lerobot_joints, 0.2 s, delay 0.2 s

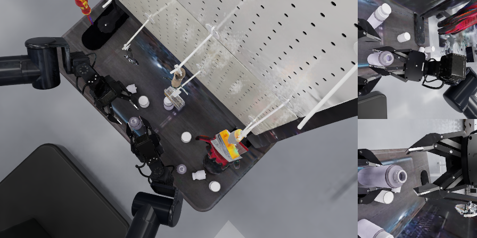R joints -32 -19 53 -48 -20 -11 42, 491 -14 86, 24 85 -46, 96 -27 0, 32. L joints -44 28 -63 -69 17 8 -54, 493 20 157, 1 -77 -63, -100 2 -4, 58. Camera 485 -192 1401, 9 8 -99, 73 -69 1
{"right_j1.pos": -31.8, "right_j2.pos": -18.8, "right_j3.pos": 53.5, "right_j4.pos": -48.5, "right_j5.pos": -19.9, "right_j6.pos": -10.7, "right_j7.pos": 42.0, "right_grip.pos": 30, "left_j1.pos": -43.9, "left_j2.pos": 28.0, "left_j3.pos": -62.6, "left_j4.pos": -69.1, "left_j5.pos": 17.2, "left_j6.pos": 8.2, "left_j7.pos": -54.3, "left_grip.pos": 55}

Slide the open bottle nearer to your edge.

{"right_j1.pos": -31.8, "right_j2.pos": -18.8, "right_j3.pos": 53.5, "right_j4.pos": -48.5, "right_j5.pos": -19.9, "right_j6.pos": -10.7, "right_j7.pos": 42.0, "right_grip.pos": 0, "left_j1.pos": -43.2, "left_j2.pos": 25.4, "left_j3.pos": -62.4, "left_j4.pos": -66.5, "left_j5.pos": 17.7, "left_j6.pos": 8.2, "left_j7.pos": -53.1, "left_grip.pos": 54}
